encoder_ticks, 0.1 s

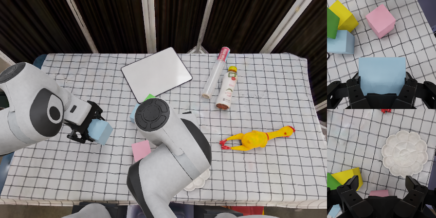R joints 12 -22 32 -156 1 134 72, 293 -28 182, 7 -18 -98, -97 -23 -2, 85. L joints -2 -23 11 -162 -15 130 82, 320 248 170, -10 -29 -95, -95 32 1, 61. Camera 147 3 839, 37 2 -93, 7 -100 1
2179,1803,2408,268,2064,3571,2869,85,2021,1785,2174,205,1879,3529,2979,61

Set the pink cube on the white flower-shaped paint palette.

2163,1914,2472,318,1997,3596,2966,85,2068,1759,2203,151,1935,3555,3031,21
